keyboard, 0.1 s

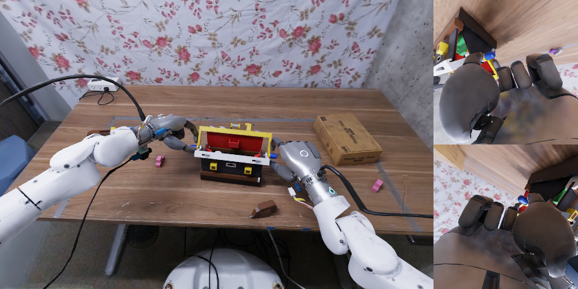R 168 518 443, -22 72 66, -13 65 -75, 27, tips -40 -142 235, -39 -178 235, -13 -138 139, 5 -143 129, 24 -149 124. L -76 515 483, 49 87 1, 1 -2 100, 28, tips -56 149 224, -55 184 224, -25 148 130, -6 153 123, 13 163 111. Camera 617, -1 73 69, 100 1 0

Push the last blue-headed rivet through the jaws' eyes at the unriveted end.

R> d4 r14 s8 z3 L> a7 r15 s1 z3
